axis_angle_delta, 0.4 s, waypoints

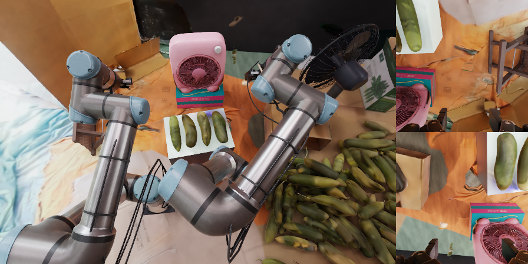R 373 -282 589, 46 3 -89, 1 100 3, 87. L 382 303 599, 48 3 -87, -4 100 1, 61. Camera -196 16 1249, 46 -2 -89, -9 -100 -2

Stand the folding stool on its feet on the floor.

left position: 5.6 8.2 -8.2; rotation: 0.53 0.64 0.56 7.1; gripper: 6.2
